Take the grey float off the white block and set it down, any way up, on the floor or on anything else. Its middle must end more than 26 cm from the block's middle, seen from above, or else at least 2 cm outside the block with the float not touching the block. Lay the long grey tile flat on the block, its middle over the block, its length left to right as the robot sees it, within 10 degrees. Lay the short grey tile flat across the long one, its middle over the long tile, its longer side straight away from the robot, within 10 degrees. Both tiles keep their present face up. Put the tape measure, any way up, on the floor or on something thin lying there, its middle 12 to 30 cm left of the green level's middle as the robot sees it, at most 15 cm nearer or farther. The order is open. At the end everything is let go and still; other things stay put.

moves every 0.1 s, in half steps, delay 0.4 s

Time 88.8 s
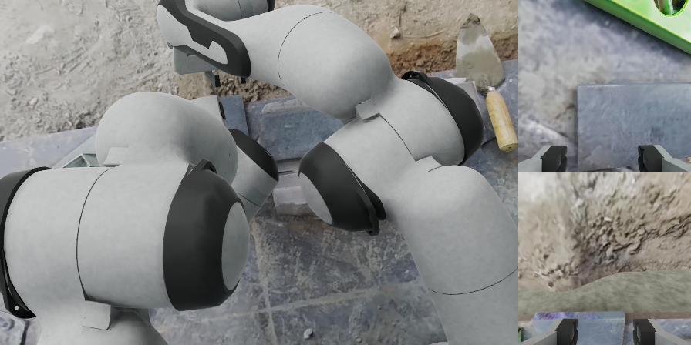C573 R487758372506590456599500514040e538658302 L487757334518596521482482597050e472616270

hold
R492502497
R486506497
R482508496
R480512497499498497500
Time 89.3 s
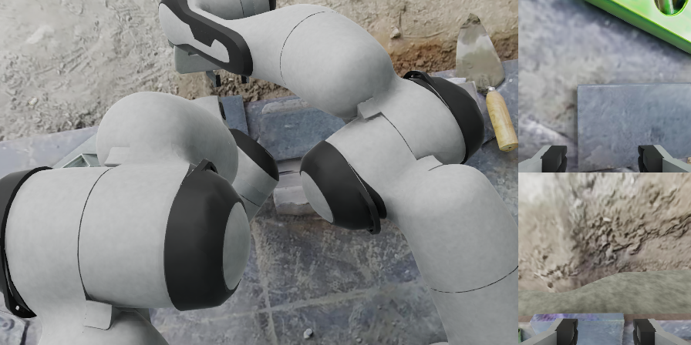C573 R487758372506589456599500514040e539659302 L487757334517596521482482597050e472616270

R480512497
R480512497
R479512499
R484510498
R489506500
R494504500
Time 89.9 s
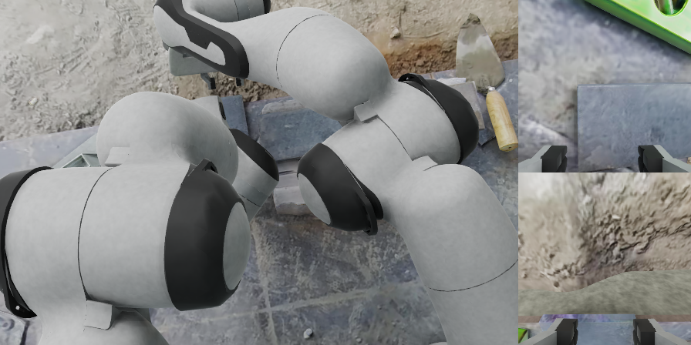C573 R484759371506589455599501515040e538661302 L487757334517596521482482597050e472616270

R496502501
hold
hold
hold
hold
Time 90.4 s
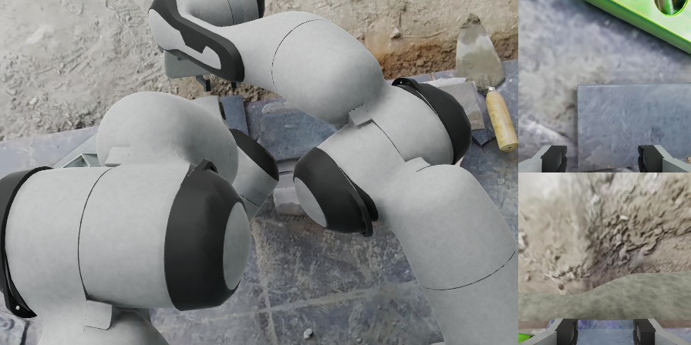C573 R482760371506589455599501515040e537664302 L487757334517596521482482597050e472616270

hold
R504502501
R504500501
R504500501
hold
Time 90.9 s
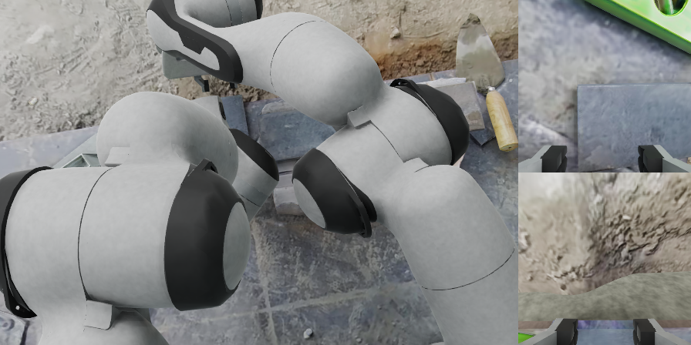C573 R481760370506589455599500515040e536664302 L487757334517596521482482597050e472616270

hold
hold
hold
R497506497 L497508497502498501500
R493512495500496500500 L496516494501496503500
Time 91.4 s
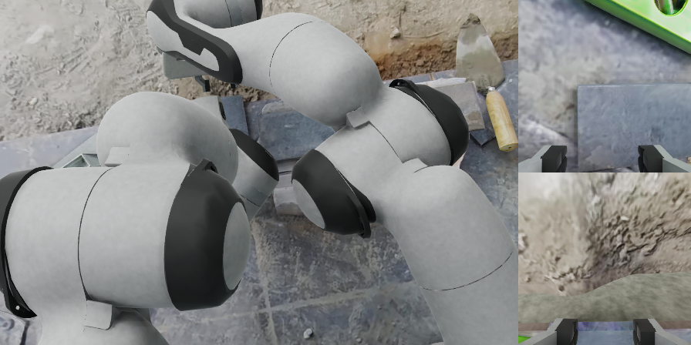C573 R482760371507589455599500515040e536664302 L487757334517596521482482597050e472617270

R492514493 L496520492
R493518495 L496526492
R496520499 L496528492
R499520504 L498528495
R500520506 L497528497
R500520506 L497526501
R498516506 L497524503
R498514506 L499522504
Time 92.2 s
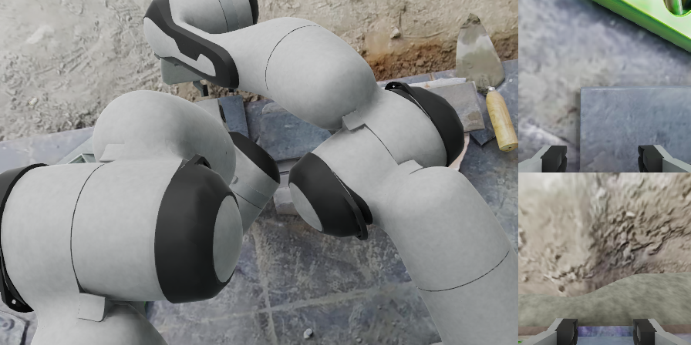C573 R481763369508589455599499516040e535665302 L487759333516596522481482596050e470618271

R496510505 L499518504
R496508505 L499514504
R496506505 L499512504
R498504506 L499510504
R498504506 L499508502
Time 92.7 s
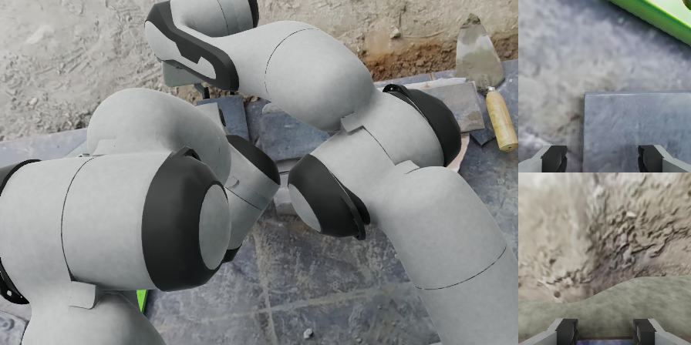C573 R481765369509589454599499516040e535667302 L486762332516596521480482596050e468620273

R498504506 L499508502
R499504504 L500504500
hold
hold
hold
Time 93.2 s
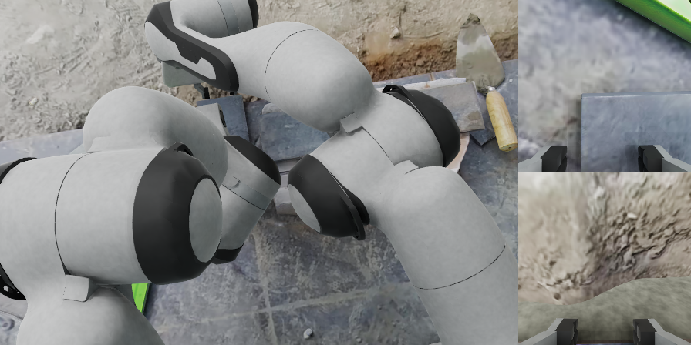C573 R481766369509589455599499516040e535668302 L486763333516596522481481596050e467622275

hold
hold
hold
hold
hold
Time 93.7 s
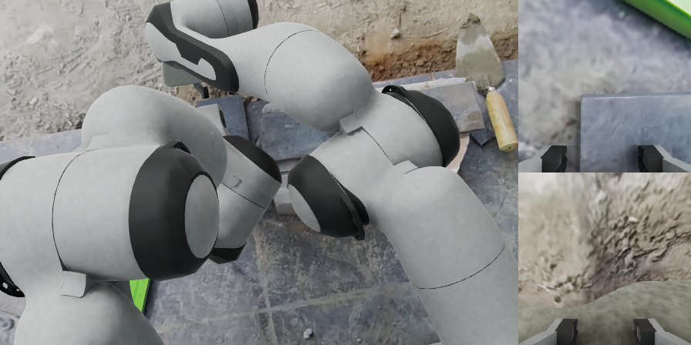C573 R481766370508589455599499517040e535668302 L486764333516596522480481596050e466623275

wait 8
R499498496 L499496502
R501498492 L498496506
R500498487 L497498508
R502498484 L498500510
R503496480 L501500515
R502492477 L502502518
R503488475496500499500 L502500518
R503486474 L502500518
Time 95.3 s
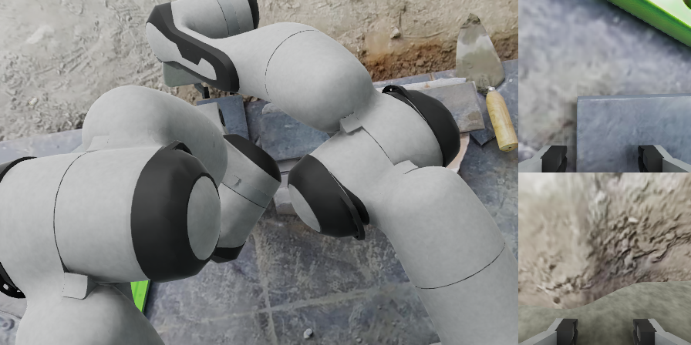C573 R481767370508589456599499517040e535668302 L486763333515596523480480596050e467622275

R505486470490500498500 L503500522501498496500
R507488464486500497500 L501500528505498498500e482512508
R507488458482500498500 L500500534508498496500
R508488450478500496500 L498500540510498497500
R506488447476500496500 L495500543511498500500
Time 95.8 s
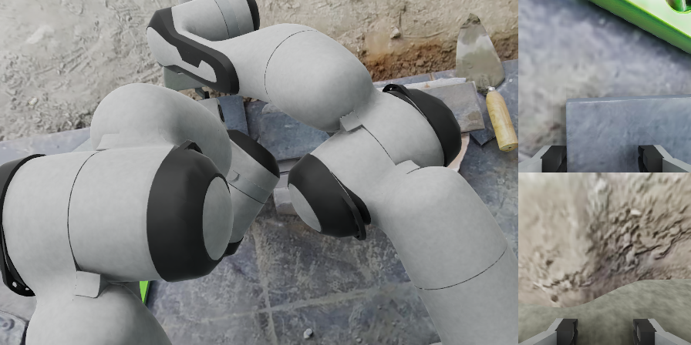C573 R481768368508589455599500517040e535667302 L485763335515596523482480596050e468622275

R503488444476500496500 L491498548511498500500
R499466444476500496500 L489470549510498502500
R493446444478498496500 L484440550510498502500
R489420443478498496500 L480406548510498502500
R489402443478498496500 L479374548511496500500
